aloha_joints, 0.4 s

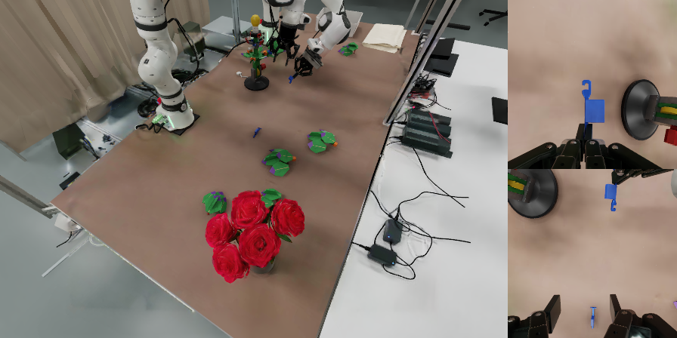R joints 23 9 20 -107 -4 105 -53, 408 -163 272, -12 -13 -98, 98 13 -14, 59. L joints -1 65 -60 -79 20 107 28, 424 9 110, -54 -25 -80, -81 -8 57, 3. Camera 859 -1159 866, -32 51 -80, 86 50 -3
[-0.013, 1.130, -1.044, -1.382, 0.345, 1.866, 0.491, 0.04, 0.395, 0.159, 0.353, -1.870, -0.070, 1.835, -0.927, 0.68]

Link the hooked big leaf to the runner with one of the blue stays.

[0.295, 1.084, -1.229, -1.559, 0.008, 1.934, 0.424, 0.00, 0.517, 0.157, 0.420, -1.750, -0.393, 1.983, -0.936, 0.36]
